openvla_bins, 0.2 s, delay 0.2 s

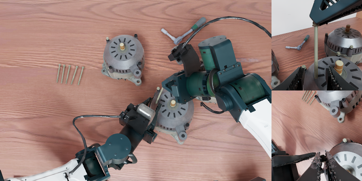R 80 -16 730, -64 -2 77, 73 -31 60, 8. L 48 39 769, 57 -73 39, 82 52 -23, 24. Camera 921, -7 -35 -93

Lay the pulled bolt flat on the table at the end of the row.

128 128 128 128 128 128 6 129 127 129 129 129 127 67
